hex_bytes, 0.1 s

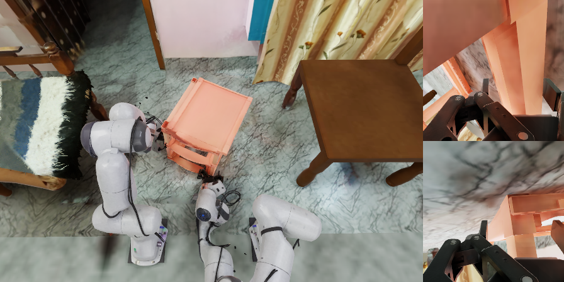R -8 1199 489, 11 54 83, -94 -20 26, 76. L -195 1186 683, 76 64 10, -60 63 50, 66. Camera 1232, -1 87 49, 100 1 0

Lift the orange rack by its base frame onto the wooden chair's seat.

80780080280080080023E8057FD7FF800800800402
